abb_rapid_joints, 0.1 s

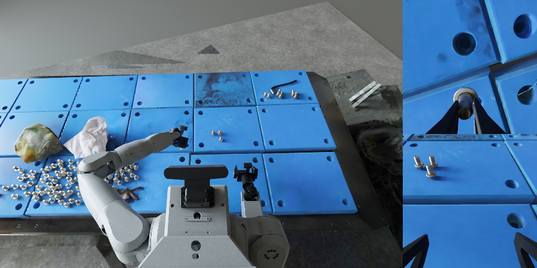R joints 31 -4 -3 125 -5 -27 0, 442 -254 159, 92 0 -40, 0 -100 0, 89. L joints 68 45 -91 -97 123 44 -51, 600 126 157, 24 -9 -97, -31 -95 1, 15. Camera -90 -26 1371, 54 2 -84, 0 -100 -2
T_ROB_R: MoveAbsJ [31.1,-4.5,-3.5,124.9,-5.1,-27.4,0.4], vmax, fine, tool0;
T_ROB_R: g_MoveTo 89.1;
T_ROB_L: MoveAbsJ [67.8,44.9,-91.3,-96.7,123.4,43.6,-51.2], vmax, fine, tool0;
T_ROB_L: g_MoveTo 15.1;

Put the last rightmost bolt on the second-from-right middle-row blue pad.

T_ROB_R: MoveAbsJ [31.0,-4.6,-3.7,124.8,-5.3,-27.4,0.5], vmax, fine, tool0;
T_ROB_L: MoveAbsJ [70.3,29.4,-91.9,-82.9,124.0,46.0,-50.5], vmax, fine, tool0;
T_ROB_L: g_MoveTo 7.6;
